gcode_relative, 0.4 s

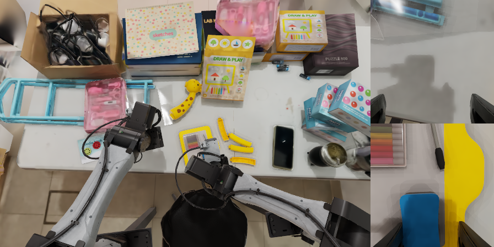R 244 -34 33, 37 -2 -93, 10 -99 6, 47. L 338 187 103, 19 2 -98, 9 -100 -1, 77. Camera 202 65 789, 25 -3 -97, -12 -99 0

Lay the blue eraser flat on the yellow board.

T1 G91 G1 X-1.7 Y-35.6 Z37.8 A-0.1 B0.1 C0.2 S48.3
T2 G91 G1 X0.0 Y0.0 Z0.3 A0.0 B0.0 C0.0 S77.2
